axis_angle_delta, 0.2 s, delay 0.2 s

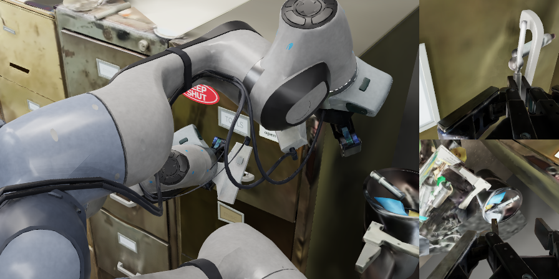R 374 -324 1468, 55 -2 -84, 61 69 39, 51. L 505 17 1196, 82 19 -53, -54 -1 -84, 10. Camera -412 -583 1983, 69 48 -55, 57 -82 0

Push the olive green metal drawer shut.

right position: 0.0 0.0 0.0; rotation: 0.19 0.95 0.25 0.1; gripper: 5.0
left position: 0.8 0.3 -0.2; rotation: 0.30 -0.96 -0.01 2.1; gripper: 0.0
